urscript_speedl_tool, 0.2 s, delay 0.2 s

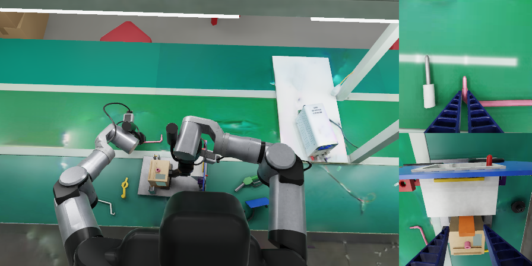R -42 1039 328, -1 100 1, -7 1 -100, 50. L -285 1218 515, -1 91 42, 100 0 3, 11. Camera 1227, 1 91 41, 100 -1 0

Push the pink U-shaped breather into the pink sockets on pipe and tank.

speedl(in_tool([0.000, 0.000, 0.000, 0.00, 0.00, 0.00]), a=5) # right
rq_move(129) # right
speedl(in_tool([0.002, 0.001, 0.000, 0.00, 0.00, 0.00]), a=5) # left
rq_move(255) # left
